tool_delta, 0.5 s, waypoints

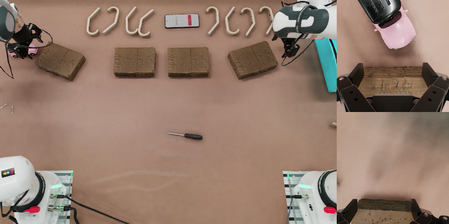R 469 990 631, 0 100 0, 33 0 -94, 89. L -614 998 638, 0 100 0, 38 0 92, 88. Camera 1046, -2 95 32, 100 2 0

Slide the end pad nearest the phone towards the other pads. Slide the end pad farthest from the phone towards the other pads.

R479501539500500502500 L459489532500500486500
